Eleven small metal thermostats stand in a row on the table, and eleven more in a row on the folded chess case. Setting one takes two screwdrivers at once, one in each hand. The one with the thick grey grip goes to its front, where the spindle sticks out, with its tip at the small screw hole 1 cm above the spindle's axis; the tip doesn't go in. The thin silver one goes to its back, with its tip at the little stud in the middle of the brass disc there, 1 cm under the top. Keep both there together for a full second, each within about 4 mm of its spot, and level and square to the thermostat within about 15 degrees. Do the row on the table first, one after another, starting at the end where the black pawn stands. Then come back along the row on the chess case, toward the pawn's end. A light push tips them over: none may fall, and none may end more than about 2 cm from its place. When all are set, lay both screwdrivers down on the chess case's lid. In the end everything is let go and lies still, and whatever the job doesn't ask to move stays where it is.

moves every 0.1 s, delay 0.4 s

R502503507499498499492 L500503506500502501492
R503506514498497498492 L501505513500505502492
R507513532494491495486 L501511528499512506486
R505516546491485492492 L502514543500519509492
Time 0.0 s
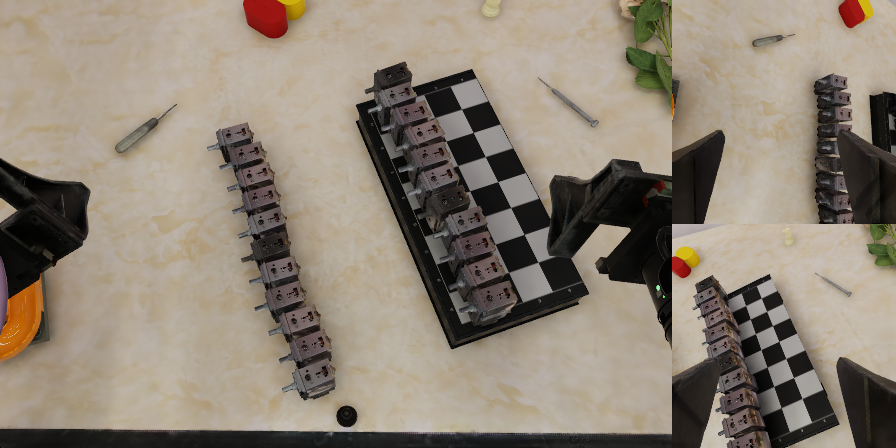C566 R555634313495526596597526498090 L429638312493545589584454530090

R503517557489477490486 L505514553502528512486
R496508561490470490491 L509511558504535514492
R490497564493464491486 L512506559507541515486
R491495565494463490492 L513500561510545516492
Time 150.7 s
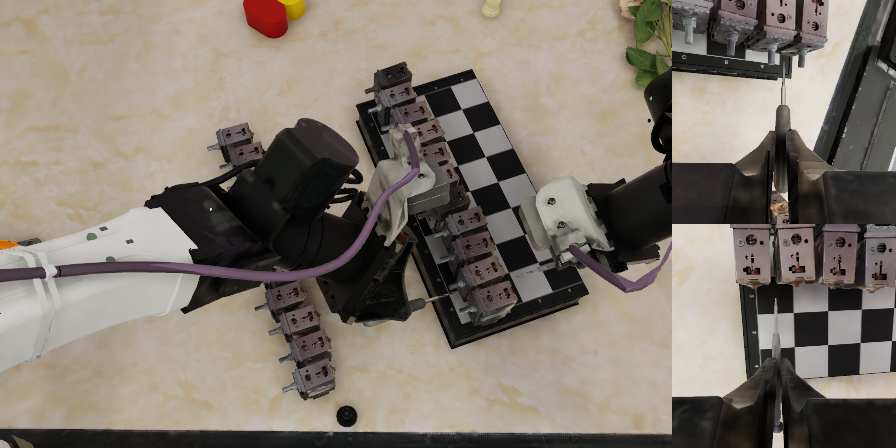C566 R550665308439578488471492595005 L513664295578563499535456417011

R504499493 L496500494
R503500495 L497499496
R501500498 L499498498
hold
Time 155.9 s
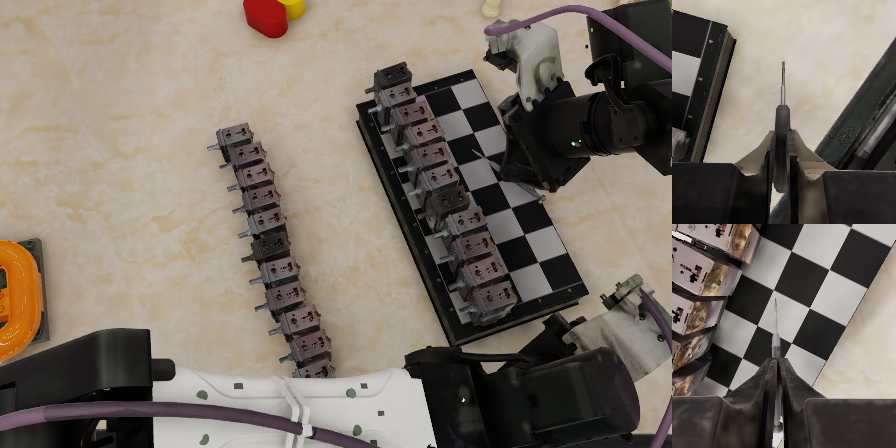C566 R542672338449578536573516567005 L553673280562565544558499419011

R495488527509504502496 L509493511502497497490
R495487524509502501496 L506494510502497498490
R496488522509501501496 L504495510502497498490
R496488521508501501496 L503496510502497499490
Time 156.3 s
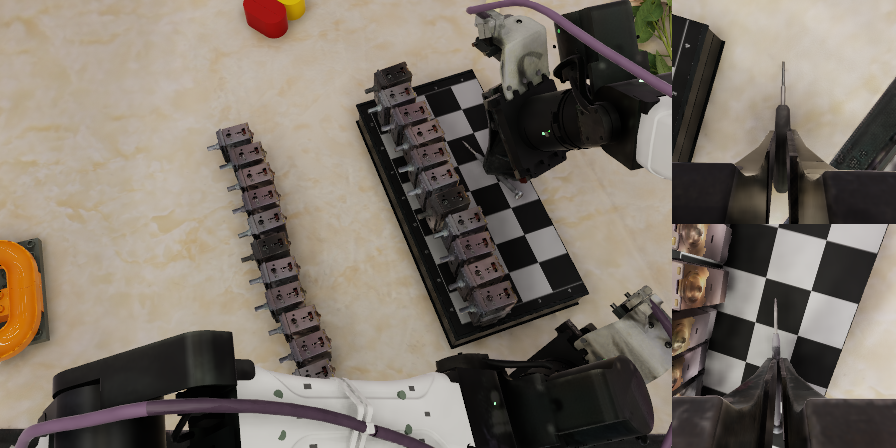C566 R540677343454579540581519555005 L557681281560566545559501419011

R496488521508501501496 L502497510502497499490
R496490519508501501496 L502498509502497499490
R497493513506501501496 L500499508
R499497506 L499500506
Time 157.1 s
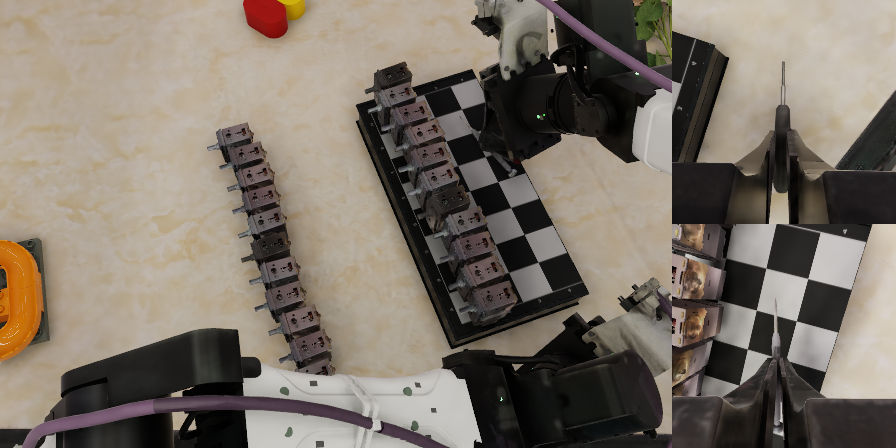C566 R538674349455575548582515554005 L558680283561564547561501421011

R500501498 L500501498
R501502498 L499501498
R501501498 L499501498
R501501498
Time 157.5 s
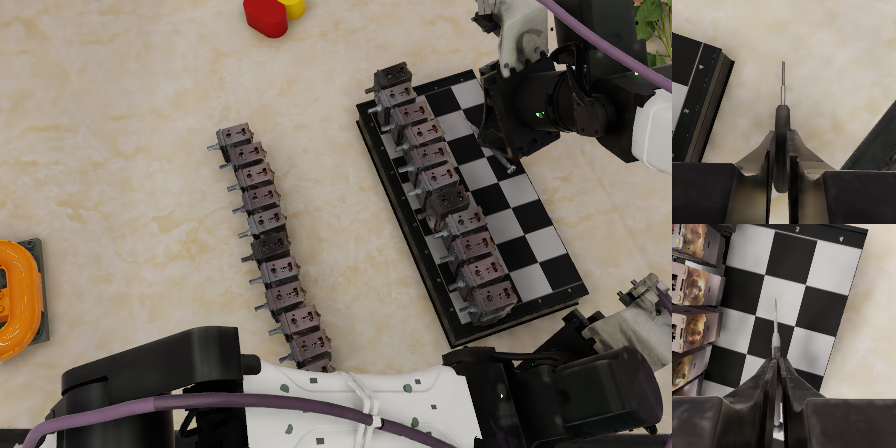C566 R538673350455574549583515554005 L559680284561563548562501421011

R500502498
R500501498
R500501498
R500506498 L500507498
R499511499 L499513499
R499517499 L499520499
R499521499 L497527499
R499519498 L495527498
R499515498 L494524498
R499509498 L495516498
R499506499 L496510498
R499505498500500500514 L495508498499500502514
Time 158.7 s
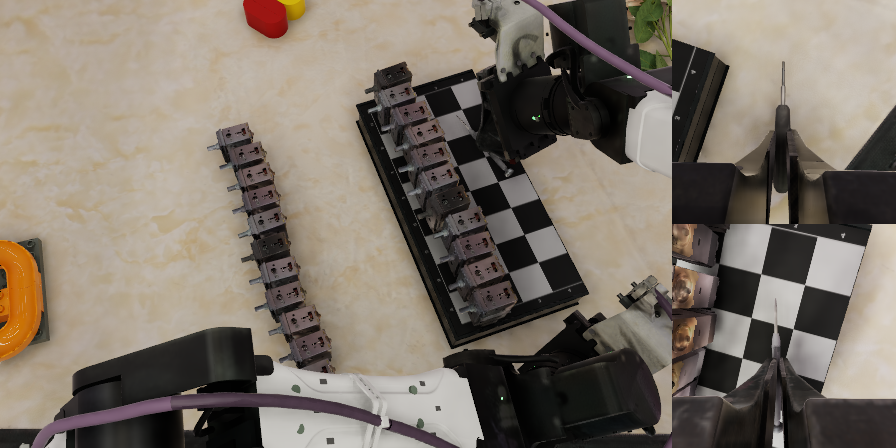C566 R538677350455575548583515554005 L560682284562562549562501421011

R499506497500500500508 L494509498499500502506
R500506496499500500506 L494509498499500503505
R500506496 L495508498
R500506496 L497505499
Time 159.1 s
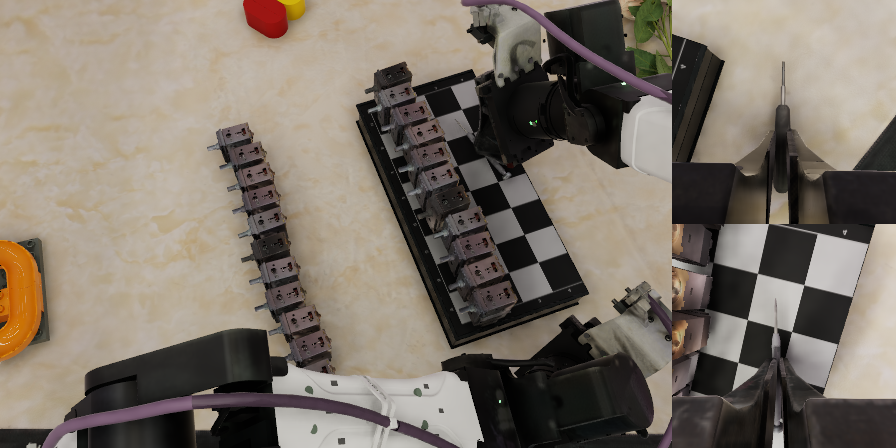C566 R538678350455575548583515554005 L560685284562562549562501421011

R500504497 L498503500
R500502499 L498502499
R500501499500500500513 L498502499500500501516
R500501499500500500513 L498502499500500501516
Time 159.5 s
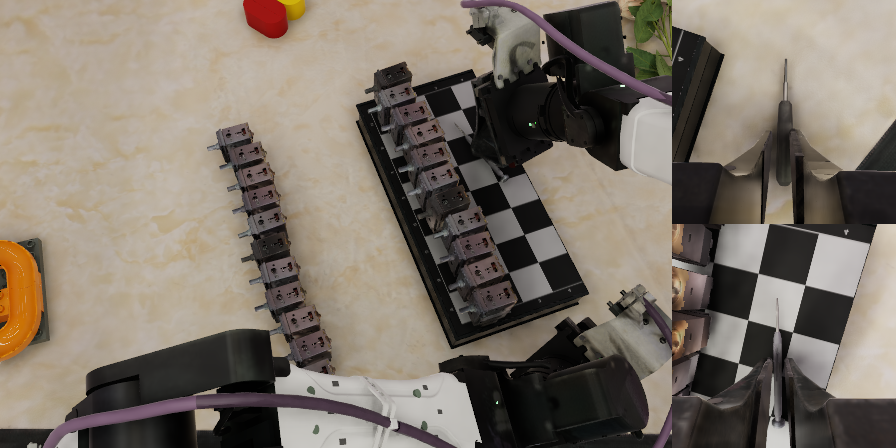C566 R538679350455575548583515554013 L559687284561563548562501421016

R501501499500500500510 L498502500500500501512
R502502498 L498502500
R502502498 L498501500
R502502498
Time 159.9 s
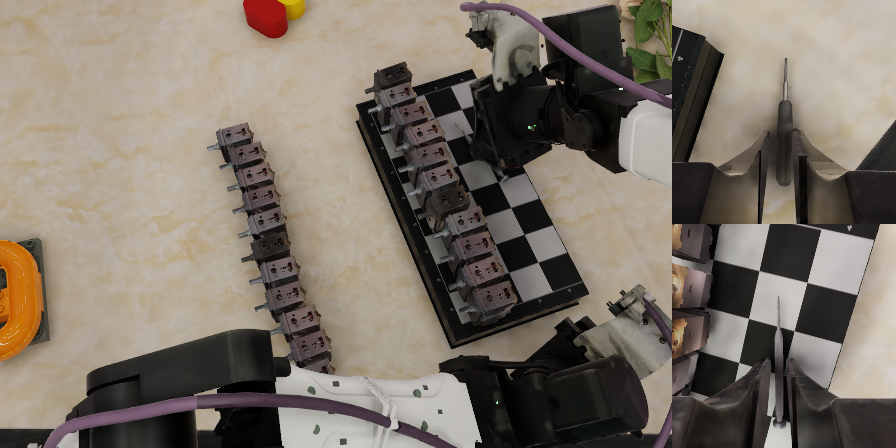C566 R537679350454575548583515554019 L559687284561563548562501421026

R502502497
R502502498
R502502498
R502502497
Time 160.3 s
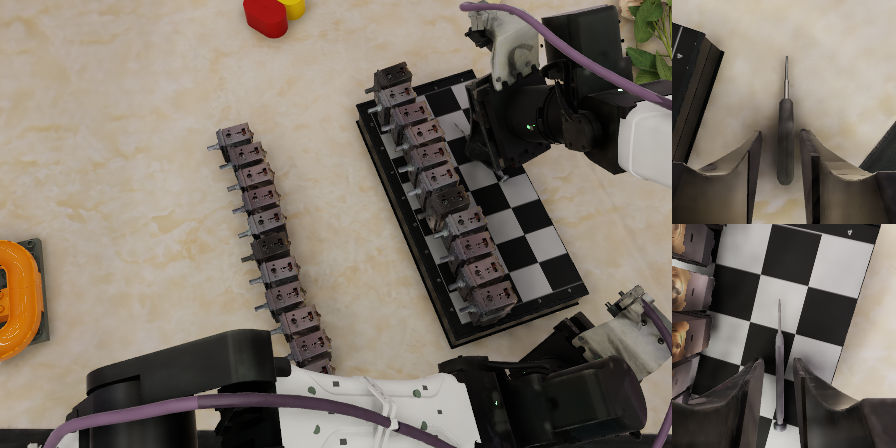C566 R537679350454574549582515554025 L559687284560563548562501421032

R502502498
R502502498
R502502498
R502502498
R501502497
R501502497
R500502497
R501502498
R501502497
R501502498
R501494498 L501491500
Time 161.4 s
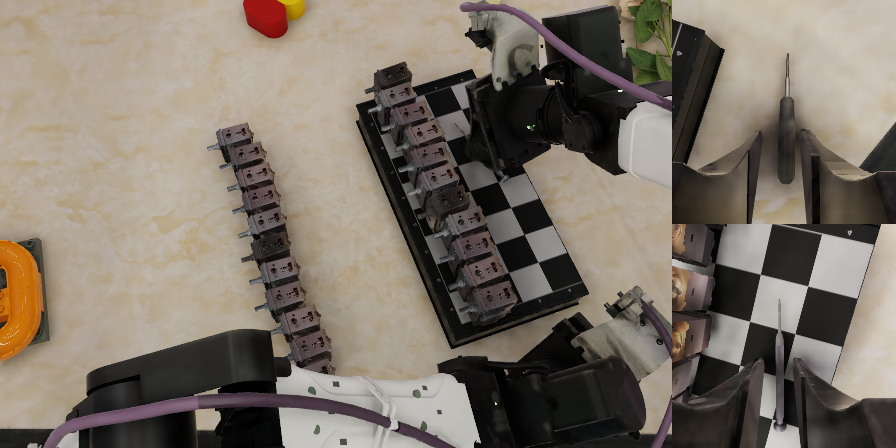C566 R537679350454574549582515554025 L558687284560564548562502421032

R501487498 L501483500
R505466497498500499505 L493463494
R510446497499500499505 L485443488
R523432488498512499507 L463432481
R535421484501524499500 L447427473501500496500
R536430469502535499506 L431437474501499496500
R531446457500542499500 L427448480501498497500
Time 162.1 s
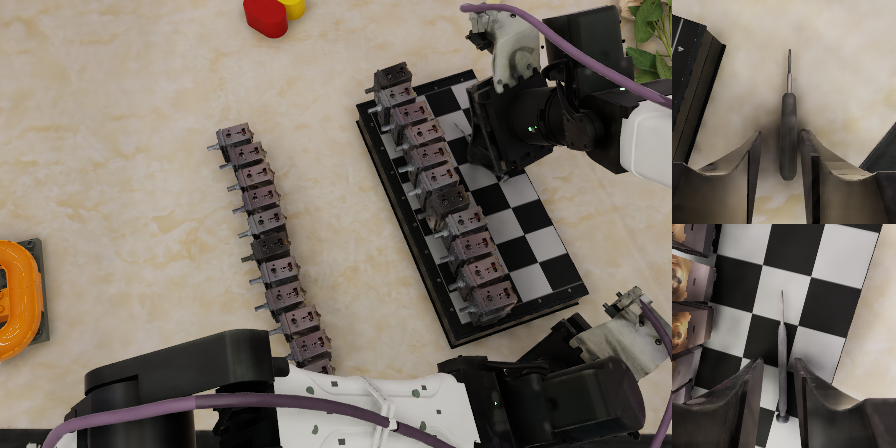C566 R538679347455577545583517554027 L557687283558565548562503421032

R523470447496546498500 L426454491501495497513
R518486443493548498500 L425455498501493498513
R514491446493550498500 L425453502501492498521
R516492447495552498500 L423452504501492498512
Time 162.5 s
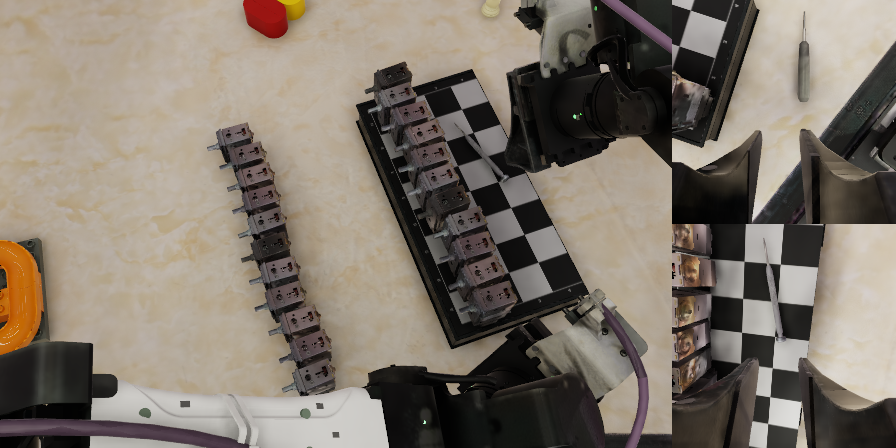C566 R548663338468581549592516535034 L540668277560564548561502421032

R518493447496554497500 L419460510501491499520
R519496446497554497500 L414470514501491501512
R519507443497555496500 L410484522501490503520
R520517440497555496500 L408493526501490504512
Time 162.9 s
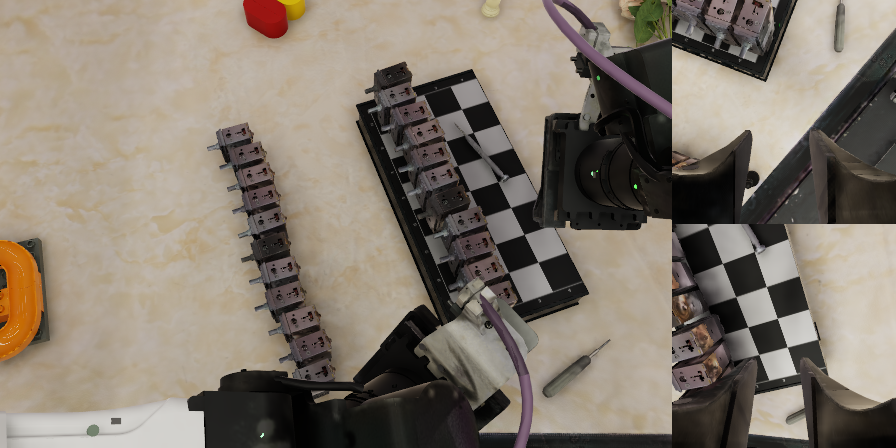C566 R552660317492588548599512495035 L517654276559562552565501424051

R517527447498549496500 L407500527501492505520
R515532457500543497500 L407503526500494505512
R509526479505530499500 L412505523500498505509
R502519496508520501500 L419507519499502505500
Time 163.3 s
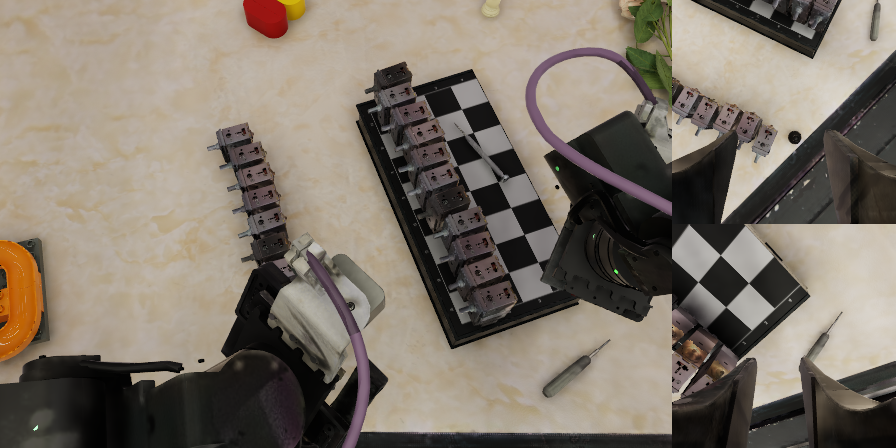C566 R555663297517592537588503452035 L493642280557557558573497431074

R497506509509511502500 L445508508498508505500
R493499515510506503500 L470509500497514504500
R492494517509503503500 L499507491497519502500
R493494515508502502500 L511502490499519500500
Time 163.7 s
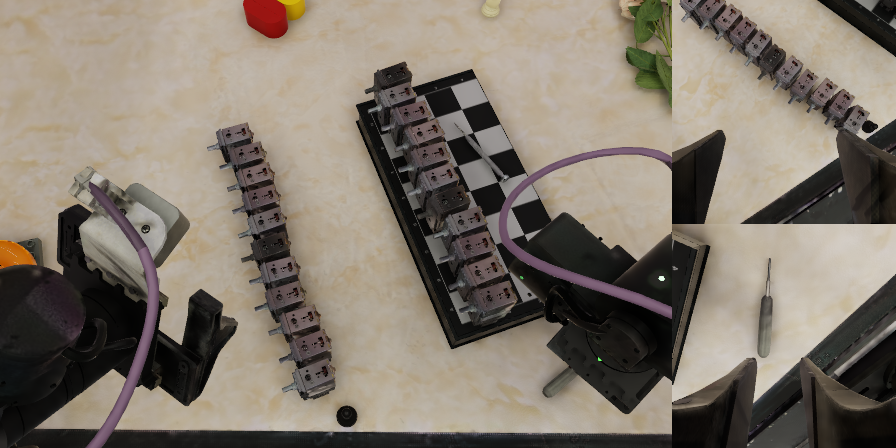C566 R560674280534592520566492425035 L461639293545555571585498447090

R494494514507502502500 L513500492500514499500
R494494513507502502500 L511499494500511499500
R495494512507501501500 L509499496500508499500
R495494510505500501500 L507499497500506499500
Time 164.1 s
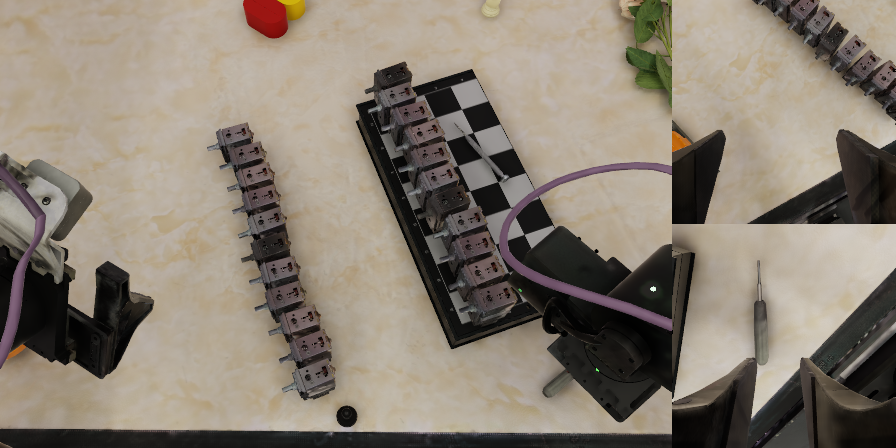C566 R560677280535592520561494421035 L446641296541558570586501450090

R496495508504500501500 L506499498500504499500
R496495506 L504499499
R497496504 L502499500
R498497502
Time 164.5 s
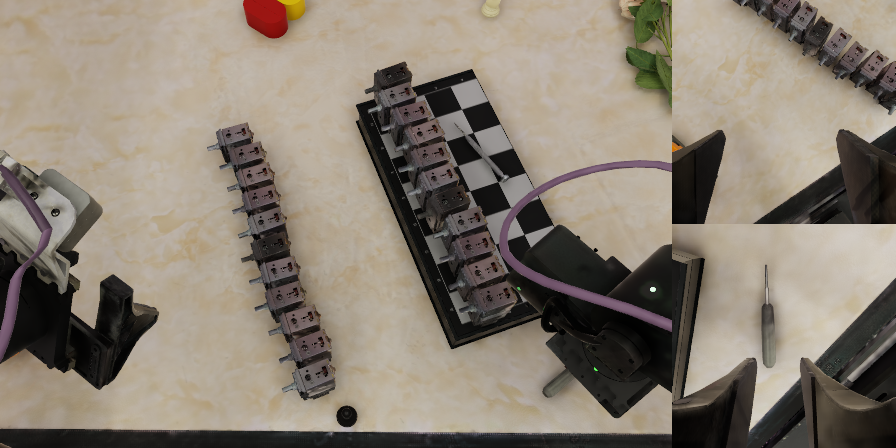C566 R560676281535591522560497420035 L448642295546558567582501443090

hold
hold
L500498501
L500498501
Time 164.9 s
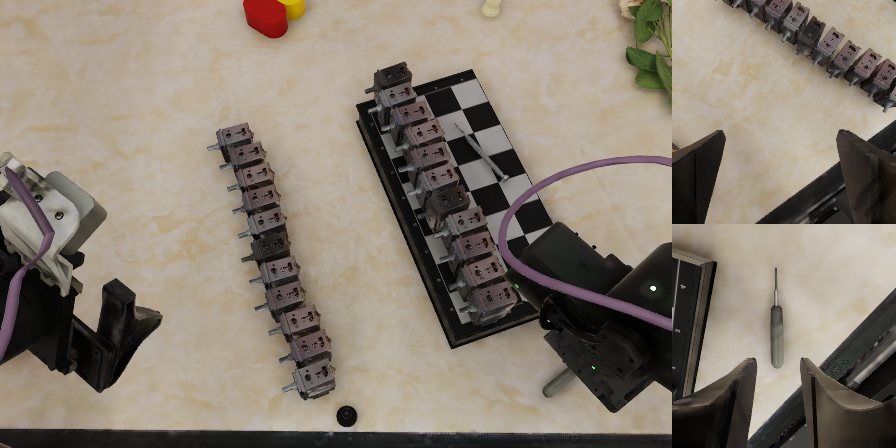C566 R559675283535590525560499420035 L449642294548558565580500441090

L500498501
L500498501
L500498501
L499498501
L499498501
L499498501
R500508500 L499498501
R500516500 L499498501
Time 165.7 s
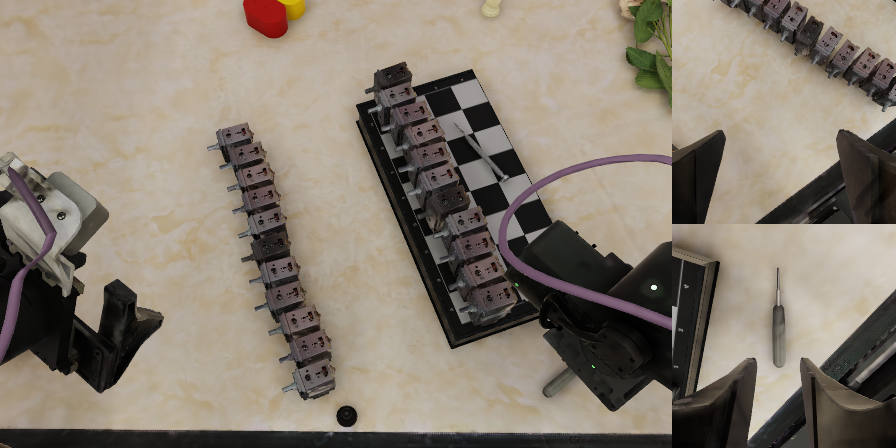C566 R559675283534590525560499420035 L449642294549559565580500440090

R501528499 L500498501
R504539497 L500498501
R506542495497500498500 L500498501
R504538497 L500498501
R502528498499500500493
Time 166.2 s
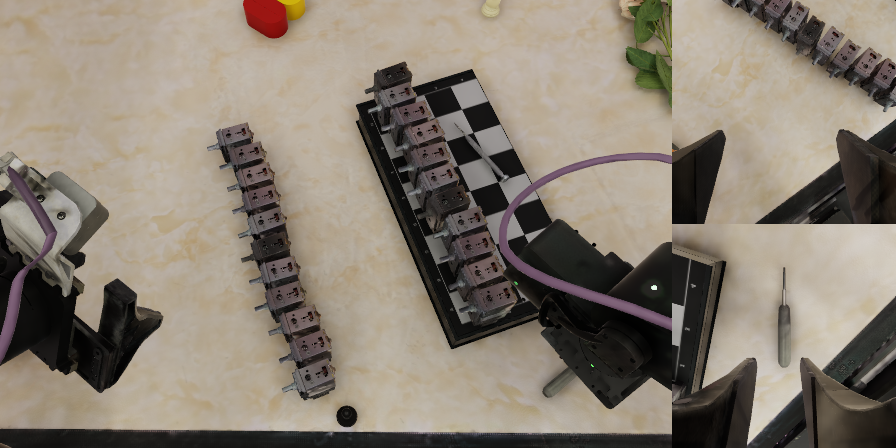C566 R558676284533591527560502420035 L449642294548559565580500440090

R503522498499500500493 L500498501
R504516496498500499494
R506513494497500498500
R507512493496500498500
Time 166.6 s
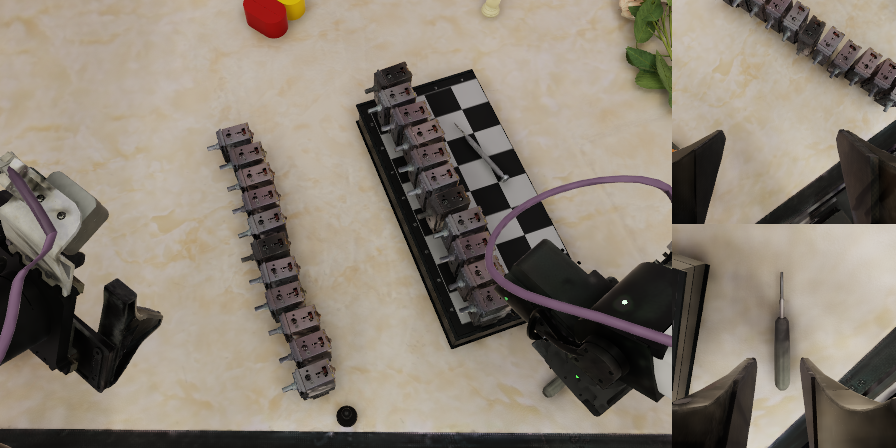C566 R558685284534591526560501420035 L449642294548559565580500441090

R507511493497500498500
R508510492496500498500
R508509491496500497500
R505505494497500498500
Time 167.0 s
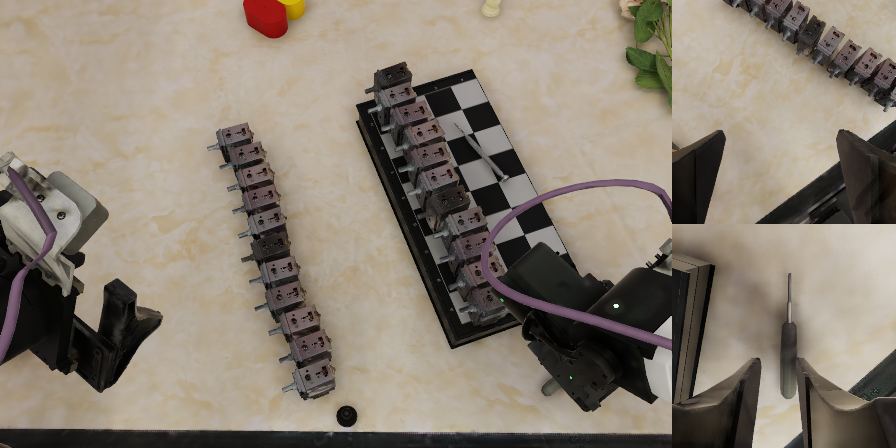C566 R557687285532591528560503420029 L449642294548559565580500441090

R502502497
R501501497
R501501497
R501501497
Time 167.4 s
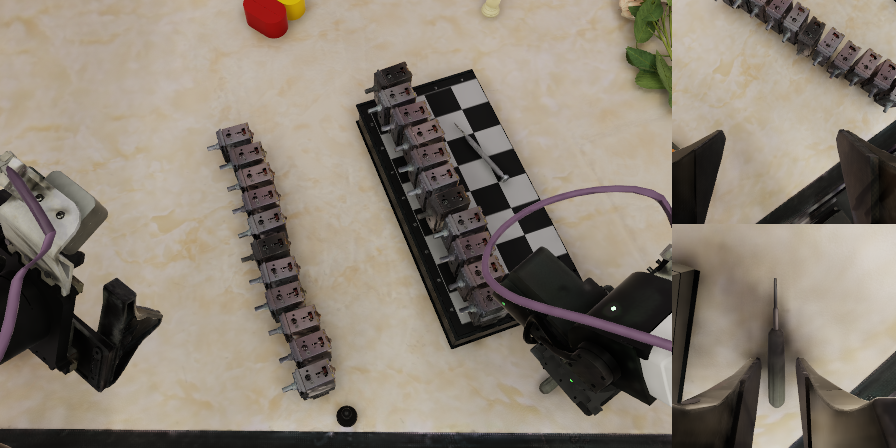C566 R558690284534591526559501419029 L449641294548559565580500441090

R501501498
R501501498
R501501498
R501501498
R501501498
R500501498
R500501498
R501501499
R501501499
R501501499
R501501498
R501501498499500500484
R500501498499500500483
R500501499499500500475
R500501500500500500486
R499501500500500501489
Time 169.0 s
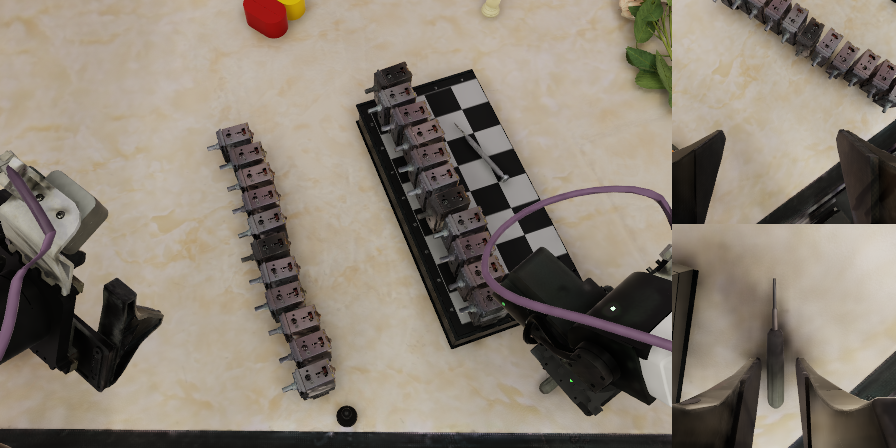C566 R559690284534591525559500420027 L449641294548558565580500440090

R499500500500500501489
R499500500500500501489
hold
hold
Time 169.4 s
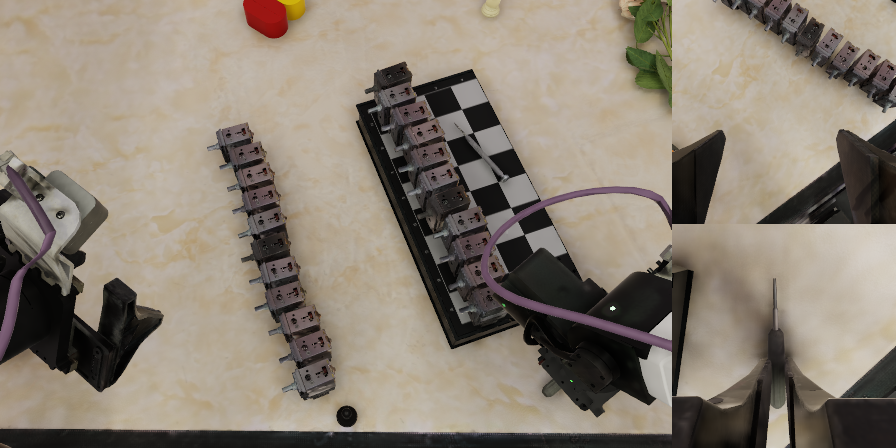C566 R559690283535590525560499420012 L449641294548558565580500440090

hold
R499489500
R499479500
R500456500500492502490
R499434503502484503490
R494430516504471505490
R493439520503461504490
R494462524500454501490
R491476528500450501490
R486482539503447504490
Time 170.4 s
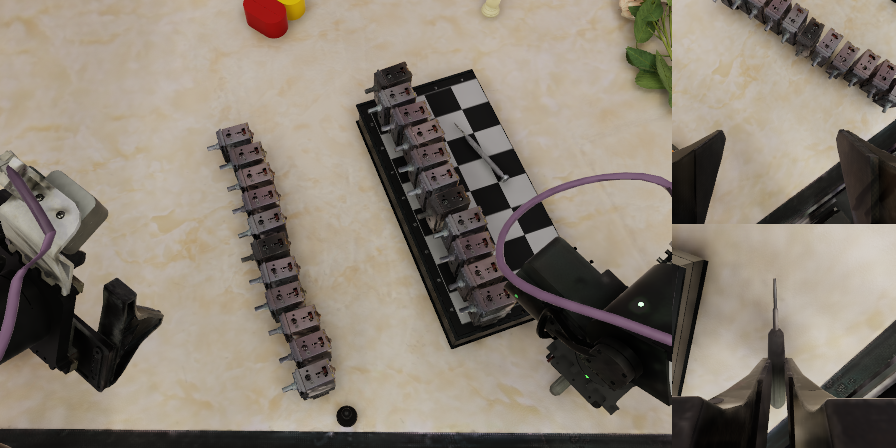C566 R558680284530591528565502424012 L449641294548558565580500440090

R481483548507445507490
R476483559509444509490
R473482566511443511490
R470485570512447511490
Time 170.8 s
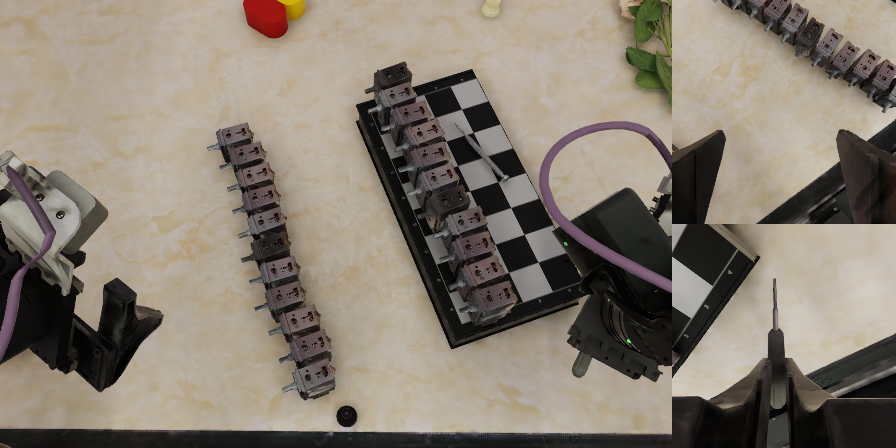C566 R560672288516593533588502452012 L449641294548558565580500440090

R469489570514452511490
R473493556514465509490
R477494543514477508490
R482488532513487506490
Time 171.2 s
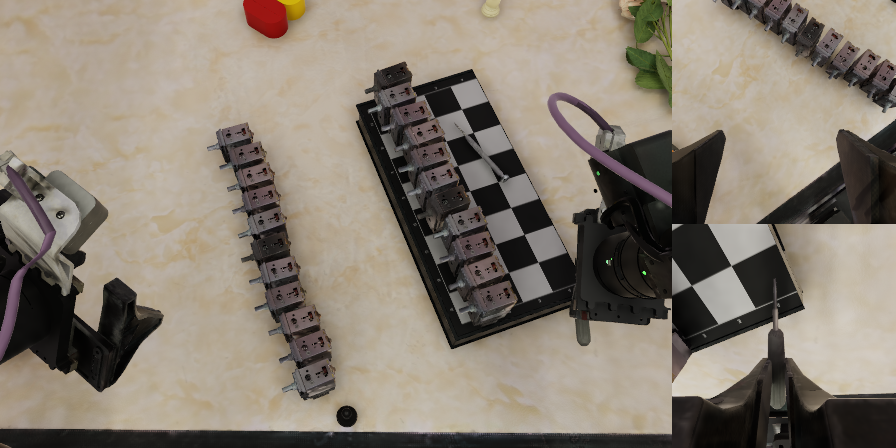C566 R558673299495595530600507495012 L449641294548558565580500440090

R486483527512493506490
R489483522510496505490
R490483519509498504490
R491484519509498504490
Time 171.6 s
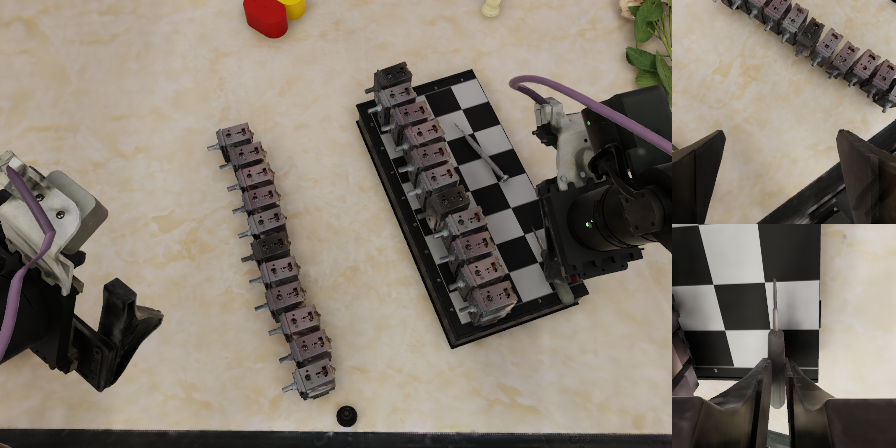C566 R554678310480594528596513526012 L449641294548558565580500440090

R491484518508499504490
R493484517508499504490
R494486514506499503490
R496490509504499502490
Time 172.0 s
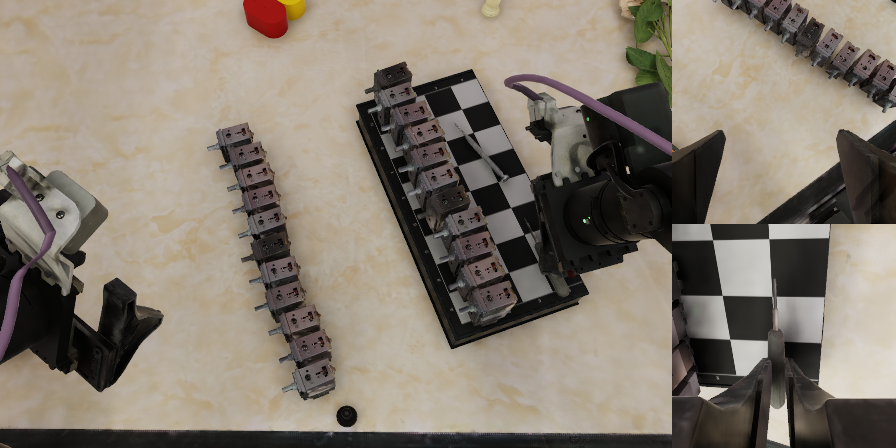C566 R553678312477593530595514529012 L449641294548558565580500440090

R498494503
R500497500
hold
hold
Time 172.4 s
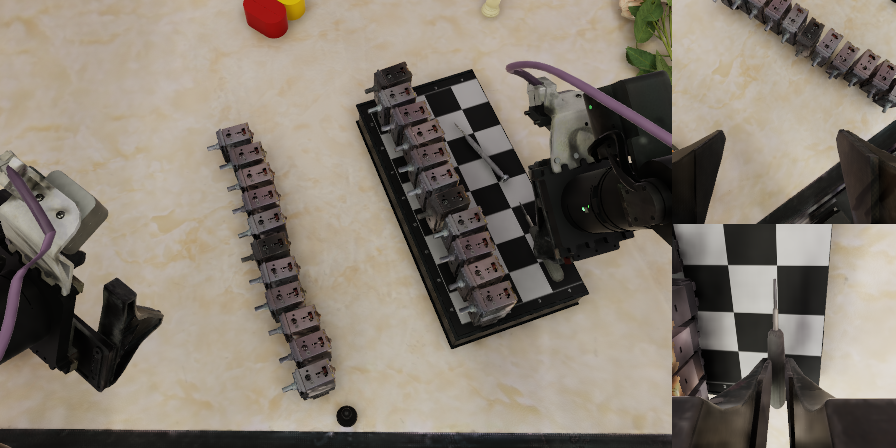C566 R551675316475590534594515531012 L449641294548558565580500440090

hold
hold
R501501498
R501502498
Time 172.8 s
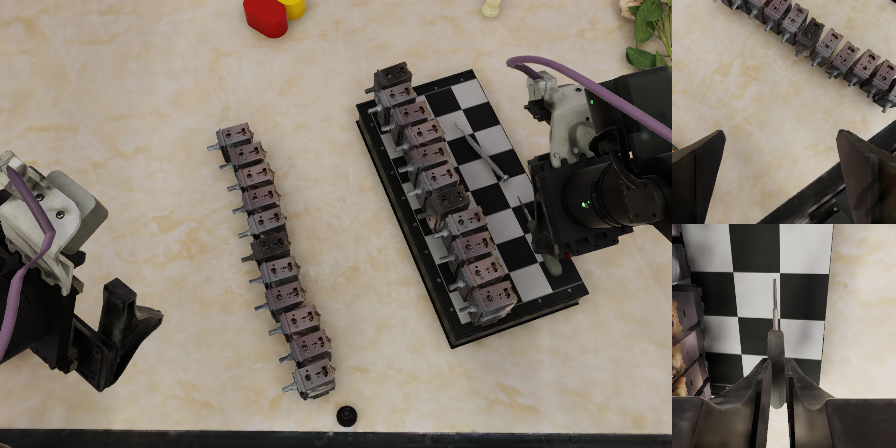C566 R551674317474590535594515532012 L449641294548558565580500440090

R500502498
R500501498
R500501498
R501506499
R501511500
R500517500
R500522500
R500524498
R501524496
R501519497
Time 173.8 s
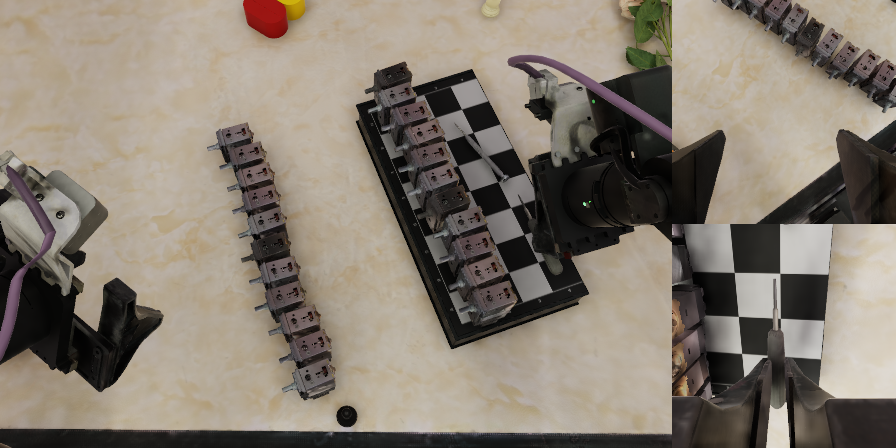C566 R551673317474589536594515532012 L449641294548558565580500440090

R500515497
R500514497498500499514
R501514495498500499505
R502515495497501499500
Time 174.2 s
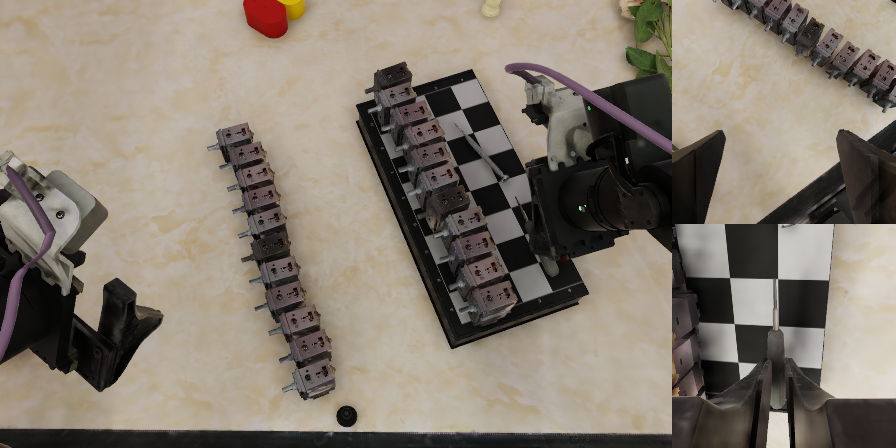C566 R551676317473589537594515532012 L449641294548558565580500440090

R502515495497501499500
R502512495497501499500
R501507497
R501502500
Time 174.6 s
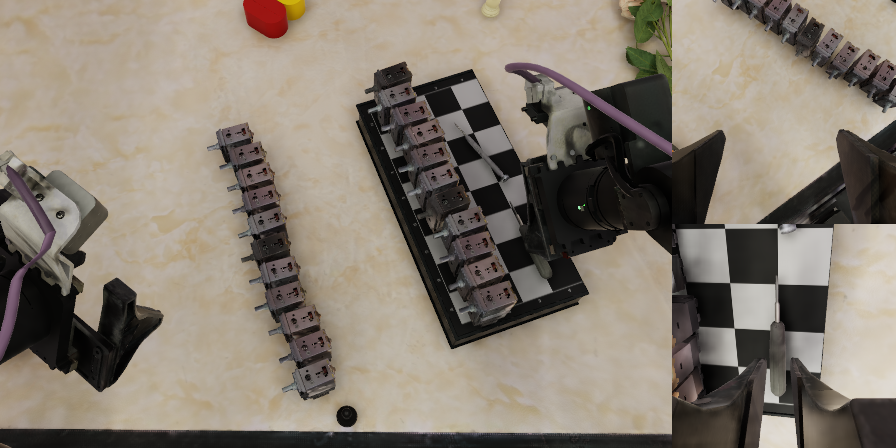C566 R551677318473589538594515532019 L449641294548558565580500440090

R500500501500501500514
R501500500500500500513
R501500500500500500510
R502501500
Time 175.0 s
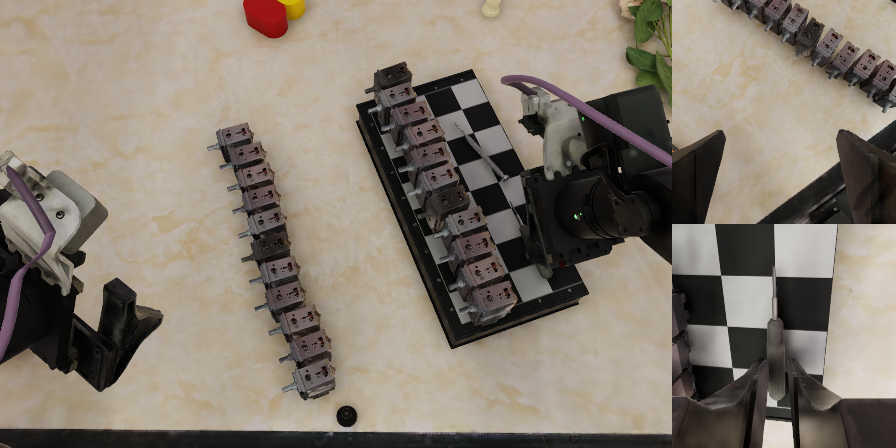C566 R551680317474590535594515532017 L449641294548558565580500440090

R502501500
hold
R502501499
hold
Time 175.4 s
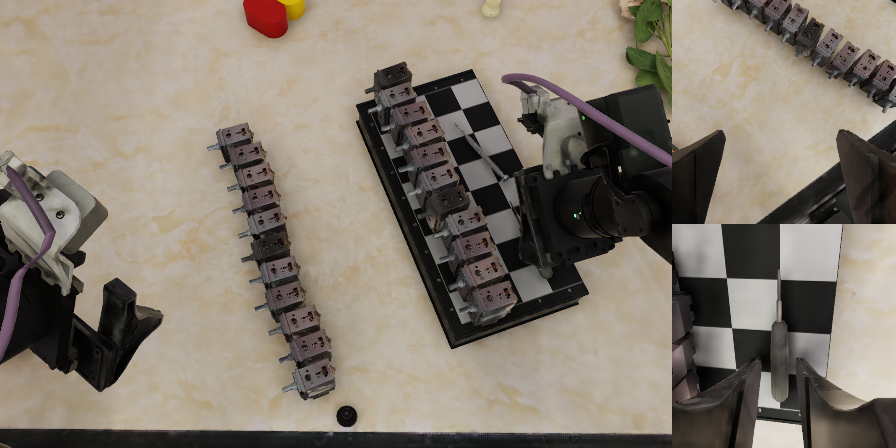C566 R550680317472589536593516532029 L449641294548558565580500440090

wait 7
R501494499
R501488499
R503469500500501499500
R504450500
R514429506506505499511
R524415512513508500511
R545422507518512498533
R559434500519514497526
R566449494517513496540
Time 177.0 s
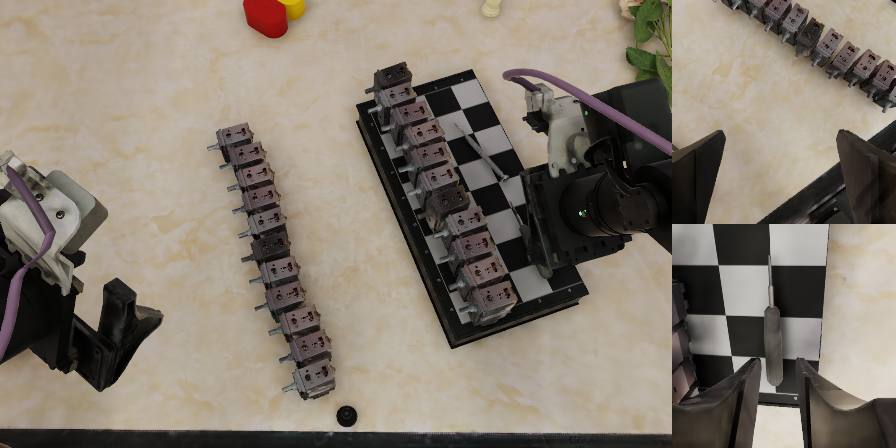C566 R552675316476591534594513530030 L449641294548558565580500440090

R565458492516511496527
R548470493512505497520
R531479495508500499500
R509487498505495501500
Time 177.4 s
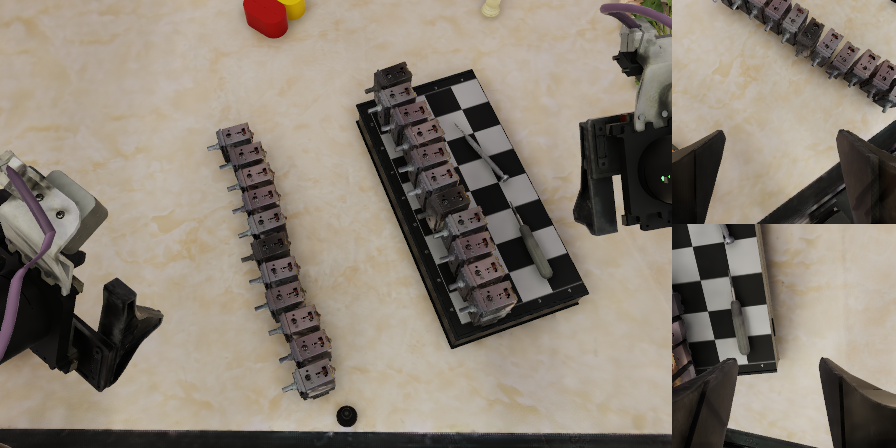C566 R567655319485583553598506517067 L449641294548558565580500440090

R496491500503493503500
R490491501503493503500
R490491501503494503500
R491491501502495503500
